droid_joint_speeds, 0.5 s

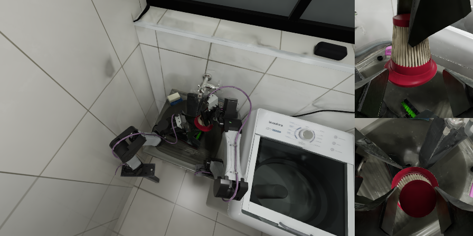R joints -7 59 62 -49 -35 -30, 266 -180 232, 64 50 -59, 61 -79 -2, 58. L joints -44 95 30 75 30 -5, 238 -128 185, 25 -96 15, -97 -25 0, 87. Camera -128 -37 970, 46 2 -89, 1 -100 -2

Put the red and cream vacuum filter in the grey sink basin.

[0.00, 0.00, 0.00, 0.00, 0.01, 0.00, 0.66, -0.09, 0.15, 0.23, -0.09, -0.07, 0.01, 0.00]
